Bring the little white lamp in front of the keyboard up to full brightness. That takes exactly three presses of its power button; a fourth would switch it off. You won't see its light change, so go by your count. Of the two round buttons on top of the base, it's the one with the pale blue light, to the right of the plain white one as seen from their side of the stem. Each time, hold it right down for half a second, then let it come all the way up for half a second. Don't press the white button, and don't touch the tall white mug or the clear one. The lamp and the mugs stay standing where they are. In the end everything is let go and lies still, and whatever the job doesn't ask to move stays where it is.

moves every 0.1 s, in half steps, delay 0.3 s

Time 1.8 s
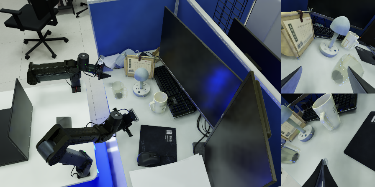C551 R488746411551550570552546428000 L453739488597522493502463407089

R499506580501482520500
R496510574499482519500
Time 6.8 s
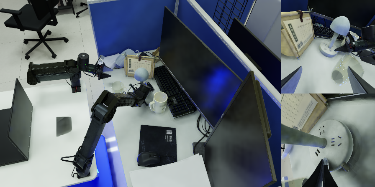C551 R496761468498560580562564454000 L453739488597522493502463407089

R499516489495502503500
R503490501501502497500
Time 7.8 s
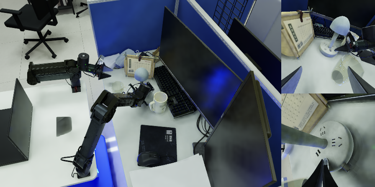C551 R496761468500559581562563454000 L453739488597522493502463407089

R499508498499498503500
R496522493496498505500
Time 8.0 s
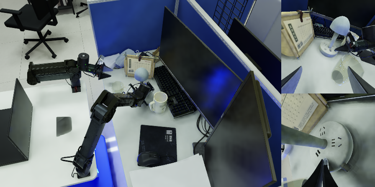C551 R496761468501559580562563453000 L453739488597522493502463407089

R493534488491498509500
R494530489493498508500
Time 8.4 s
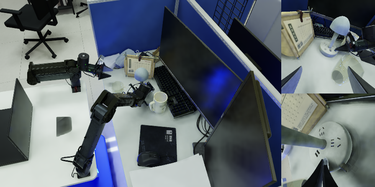C551 R496761468501560580562562453000 L453739488597522493502463407089

R494526489493500504500
R494526489491500505500
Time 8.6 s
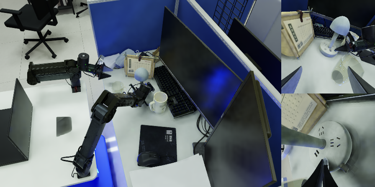C551 R496761468499560580562563453000 L453739488597522493502463407089

R494524489493500504500
R494524489493500504500
R495522491494500506500
R494522489494500506500
R494522489493500504500
R498494501501502497500
R502464512510502493500
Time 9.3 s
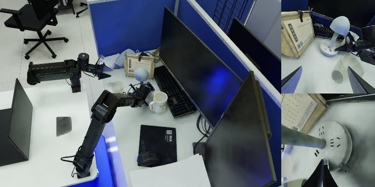C551 R496761468499560580562563454000 L453739488597522493502463407089

R502466512508502494500
R504470512509500495500
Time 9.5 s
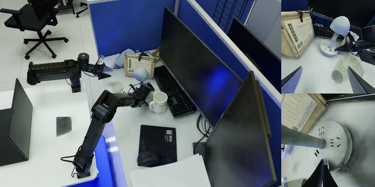C551 R496761468499559581562563454000 L453739488597522493502463407089

R504474512509500495500
R504474512507500496500
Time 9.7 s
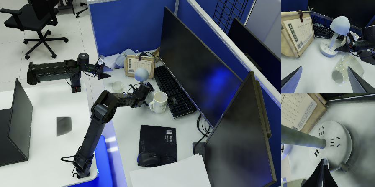C551 R496761468500560580562563453000 L453739488597522493502463407089

R504474512507500496500
R503474510507498496500
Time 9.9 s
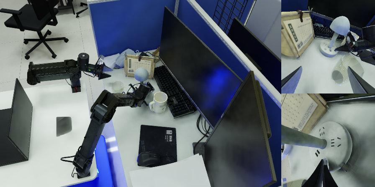C551 R496761468501560580562562453000 L453739488597522493502463407089

R503488505504498498500
R501498502503498501500
R499508498499498503500
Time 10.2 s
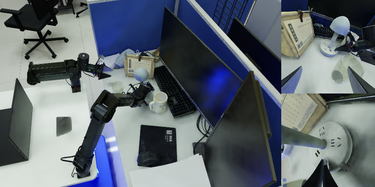C551 R496761468501560580562562453000 L453739488597522493502463407089

R499508498
R496514497497498504500
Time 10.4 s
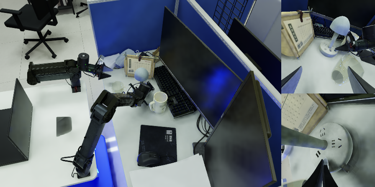C551 R496760468501559581563562453000 L453739488597522493502463407089

R497516495
R496520493496498505500
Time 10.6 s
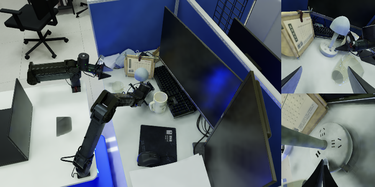C551 R496761468501559580562562453000 L453739488597522493502463407089

R495524491494498506500
R494530489492498506500
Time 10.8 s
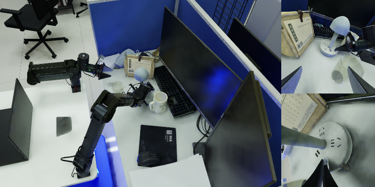C551 R496761468501560580562563453000 L453739488597522493502463407089

R494528489492500506500
R494524489492500506500
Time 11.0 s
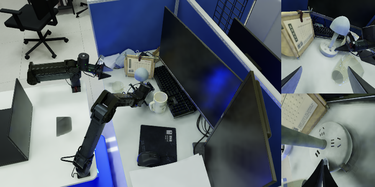C551 R496761468500559580562563453000 L453739488597522493502463407089

R494524489491500505500
R494526489491500505500
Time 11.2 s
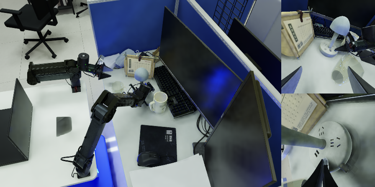C551 R496761468500560580562563453000 L453739488597522493502463407089

R494526489493500504500
R494524489493500504500
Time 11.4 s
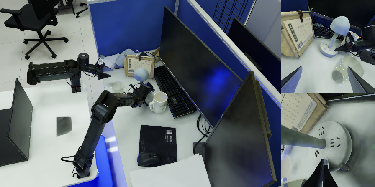C551 R496761468500560580562563453000 L453739488597522493502463407089

R494524489493500504500
R494524489493500504500
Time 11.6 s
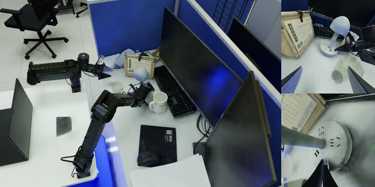C551 R496761468500560580562563453000 L453739488597522493502463407089

R500494500502500499500
R504464512510500493500
R495450503508508498500
R484438495506514503500
R476418476511518503500
R474408459513520502500
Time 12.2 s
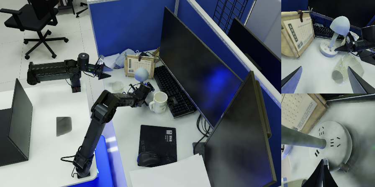C551 R496761467500560580562563453000 L453739488597522493502463407089

R478400446512518498540
R482398440512514496540
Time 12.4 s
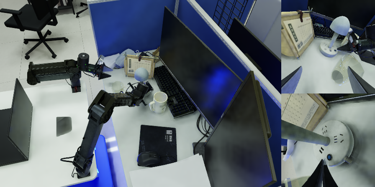C551 R494758466502560580559564450000 L453739488597522493502463407089

R484412436509510495540
R488428434505508497540
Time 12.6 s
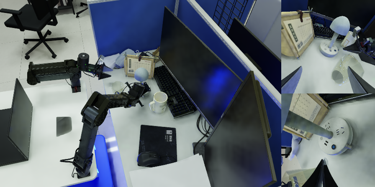C551 R490750460507559580554565447005 L453739488597522493502463407089

R495456462505504497540
R501474488505502497530
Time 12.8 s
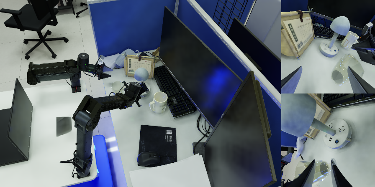C551 R488744455510558581552566446030 L453739488597522493502463407089

R502486504505500497514
R503482505505500497500
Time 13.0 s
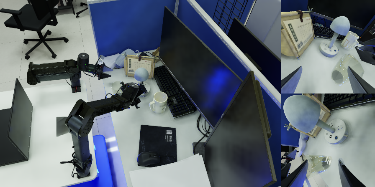C551 R487737447513558581551566445066 L453739488597522493502463407089

R504480507507500496500
R504480507507500496500
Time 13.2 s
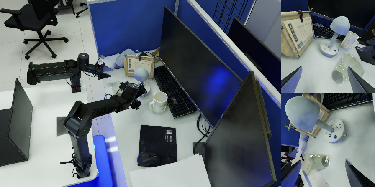C551 R486737446513558580550566444086 L453739488597522493502463407089

R504480507507500496500
R503486505
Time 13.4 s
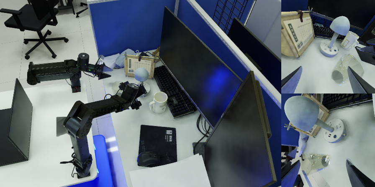C551 R486737446513558580550566444088 L453739488597522493502463407089

R502492504
R501494502
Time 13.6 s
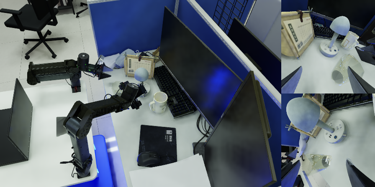C551 R487736446514557581551566445088 L453739488597522493502463407089

R501496502
R501496502
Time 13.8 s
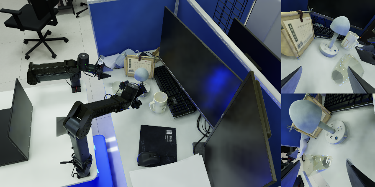C551 R487735447514556581551566445088 L453739488597522493502463407089

hold
hold
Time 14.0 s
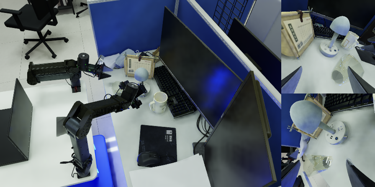C551 R487735447514556582551566445088 L453739488597522493502463407089

hold
hold
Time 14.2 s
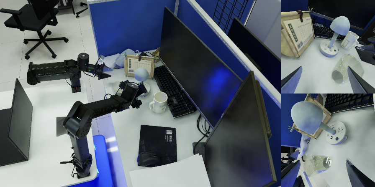C551 R487735447514556582551566446088 L453739488597522493502463407089

hold
hold
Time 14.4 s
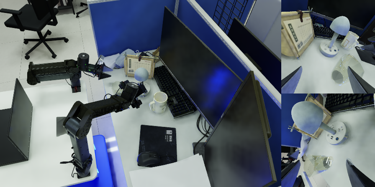C551 R487735447514556582551567446088 L453739488597522493502463407089

hold
hold
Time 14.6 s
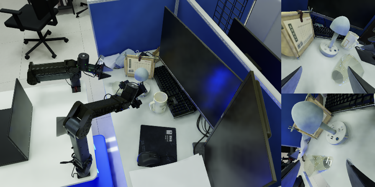C551 R487735447514556582551567446088 L453739488597522493502463407089

hold
hold
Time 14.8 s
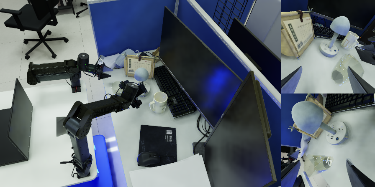C551 R487735447514556582551567446088 L453739488597522493502463407089

hold
hold
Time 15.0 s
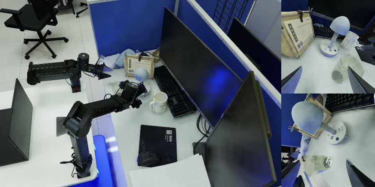C551 R487734447514556582551567446088 L453739488597522493502463407089

hold
hold
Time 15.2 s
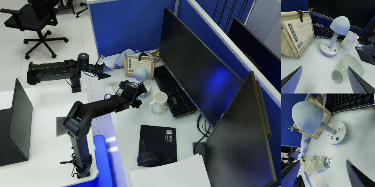C551 R487734447514556582551567446088 L453739488597522493502463407089

done
